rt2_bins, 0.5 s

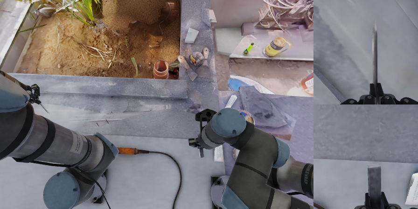R 190 -178 80, -9 -1 -100, 9 -100 0, 17. L 353 618 78, -1 0 -100, -78 62 0, 7. Camera 101 -3 780, 36 4 -93, 7 -100 -2

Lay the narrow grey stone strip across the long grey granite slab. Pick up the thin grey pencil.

0 128 128 128 128 128 128 255 129 128 132 128 128 128 255
